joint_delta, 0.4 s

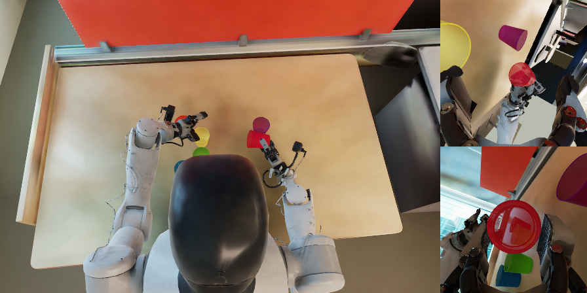R joints -94 -79 96 -88 -9 -28 24, 470 -217 149, 90 42 7, 23 -33 -92, 60. L joints 52 -88 -82 -68 14 29 -64, 548 28 172, 35 -79 -50, 38 -36 85, 101. Camera 6 -10 1323, 36 -2 -93, -6 -100 0

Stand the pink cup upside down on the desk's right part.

R463566536453408576503489 L421555577539590526491501
